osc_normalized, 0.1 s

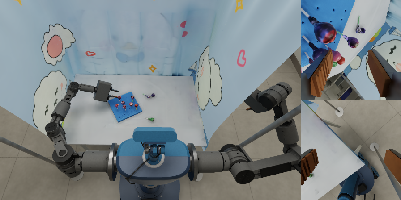R 300 -494 382, 30 1 -95, -67 -71 -22, 68. L 520 248 121, 13 -84 -53, 64 -33 69, 36. Camera -174 26 1229, 50 -2 -86, 0 -100 2

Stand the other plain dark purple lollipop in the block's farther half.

[0.000, 0.000, 0.000, 0.000, 0.000, 0.000, -1.00, 0.000, -0.003, 0.015, 0.000, 0.000, 0.000, -0.05]
